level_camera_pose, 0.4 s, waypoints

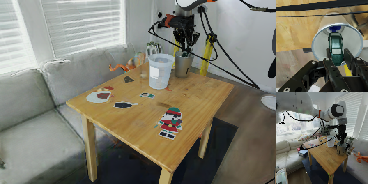R 239 276 863, 18 98 11, -66 3 75, 30. Camera 420, 0 52 85, 100 0 0
R560569466518598511434503575030

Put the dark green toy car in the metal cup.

R560576466516598514435500576000
